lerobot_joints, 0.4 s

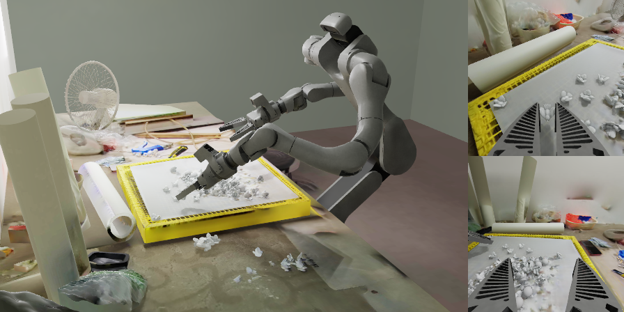R joints -127 3 9 -163 4 -17 6, 341 -265 209, 93 -1 -36, 0 -100 2, 119. L joints 29 35 30 -112 -39 59 -5, 609 14 98, 57 -51 -64, -67 -74 -1, 29. Camera 1035 1678 867, -33 -88 -34, -94 35 0
{"right_j1.pos": -126.8, "right_j2.pos": 3.3, "right_j3.pos": 8.6, "right_j4.pos": -162.8, "right_j5.pos": 4.3, "right_j6.pos": -17.0, "right_j7.pos": 6.1, "right_grip.pos": 99, "left_j1.pos": 29.4, "left_j2.pos": 34.8, "left_j3.pos": 29.9, "left_j4.pos": -111.9, "left_j5.pos": -38.8, "left_j6.pos": 58.6, "left_j7.pos": -5.0, "left_grip.pos": 24}

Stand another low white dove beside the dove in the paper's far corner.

{"right_j1.pos": -126.8, "right_j2.pos": 3.3, "right_j3.pos": 8.6, "right_j4.pos": -162.8, "right_j5.pos": 4.3, "right_j6.pos": -17.0, "right_j7.pos": 6.1, "right_grip.pos": 99, "left_j1.pos": 31.1, "left_j2.pos": 26.0, "left_j3.pos": 26.9, "left_j4.pos": -111.3, "left_j5.pos": -39.4, "left_j6.pos": 63.5, "left_j7.pos": 7.4, "left_grip.pos": 21}
